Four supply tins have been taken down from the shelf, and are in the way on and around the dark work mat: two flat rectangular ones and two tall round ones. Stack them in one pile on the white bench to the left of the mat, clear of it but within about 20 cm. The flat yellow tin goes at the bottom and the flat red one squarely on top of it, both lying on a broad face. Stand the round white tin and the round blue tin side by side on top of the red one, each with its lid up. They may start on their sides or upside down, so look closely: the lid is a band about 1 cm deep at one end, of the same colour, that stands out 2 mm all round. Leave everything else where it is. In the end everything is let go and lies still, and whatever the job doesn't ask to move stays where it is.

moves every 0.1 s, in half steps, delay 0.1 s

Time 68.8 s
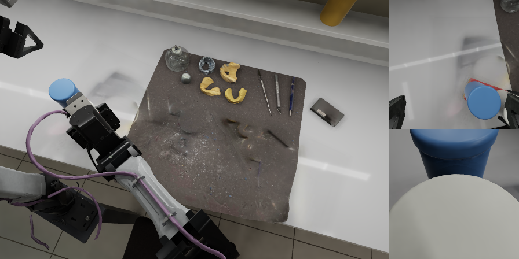C569 R428658321440550562572500569065 L407612348521587545590501456089

hold
hold
hold
R499504498499500498525
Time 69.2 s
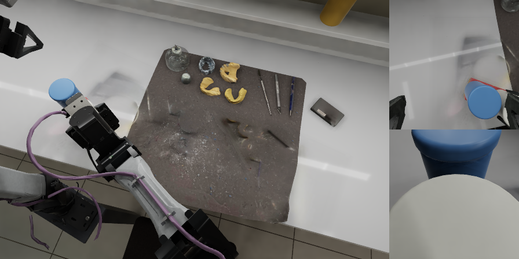C569 R428658321440550563572500569065 L407612348521587545590501456089

R499502498499500498525
R499502498499500498519
hold
R503500503
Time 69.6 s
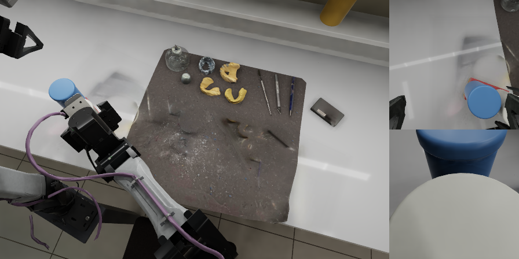C569 R427658320440550562572500569088 L407612348521587545590501456089

R505500502
R511490496
R519480487
R527472480
R533456474
R531422474506500504500
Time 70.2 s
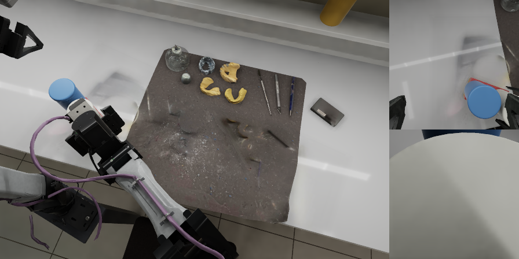C569 R430664317442555560572500569088 L407612348521587545590501456089

R528398477510500509500
R532388472510500511500
R541392465510500509500
R548396456507500508500
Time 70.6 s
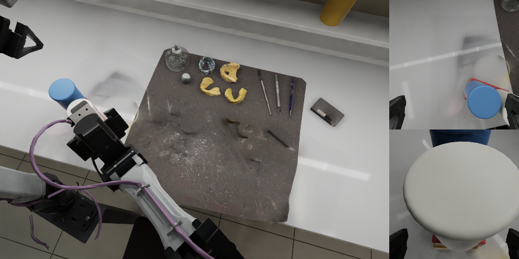C569 R435656313441554560572500569088 L407612348521587545590501456089

R551394452507500508500
R548396456507500508500
R544398461506500506500
R531424474506500504500
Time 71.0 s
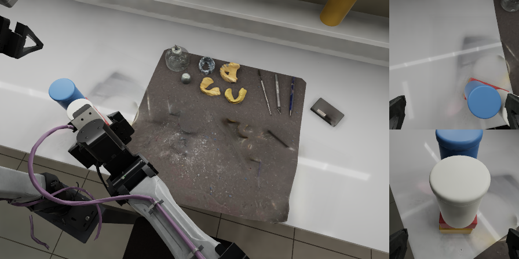C569 R441644306440552561572500569088 L407612348521587545590501456089

R521452482
R517478488
R517490488
R516488490
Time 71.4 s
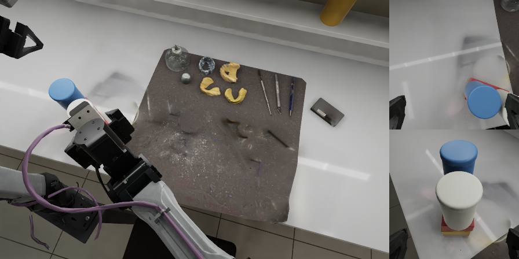C569 R442639305440550562572500570088 L407612348521587545590501456089

R516486490
R512480492
R506476494
R503480497
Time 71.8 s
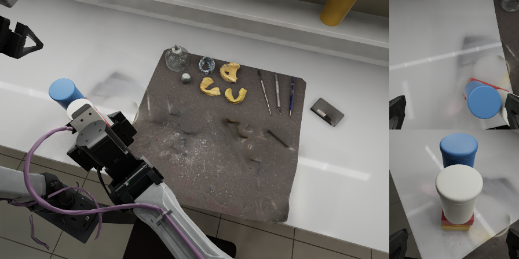C569 R443638304440551562572500570088 L407612348521587545590501456089

R502494499
R500506500
R500508500
R498506501
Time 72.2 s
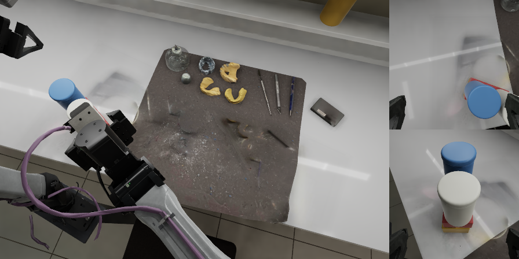C569 R443637304440550562572500570088 L407612348521587545590501456089

R499504503
R499504503
R499504503
R498504501
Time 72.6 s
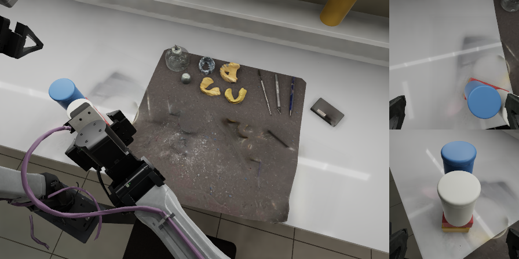C569 R443637304440550562572500570088 L407612348521587545590501456089

R498504501
R498504501
R499504503
R499504503
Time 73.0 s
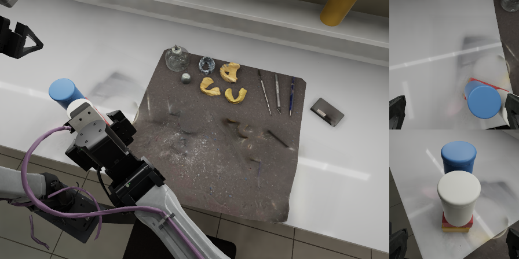C569 R443637304440550562572500570088 L407612348521587545590501456089

R499504503
R498504501
R498504501
hold
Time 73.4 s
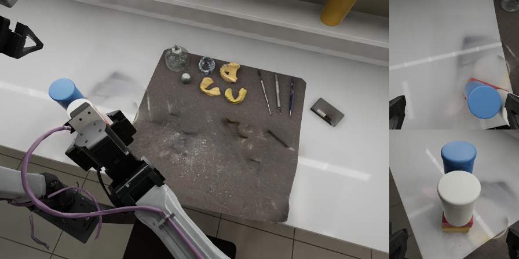C569 R443637304440550562572500570088 L407612348521587545590501456089

done
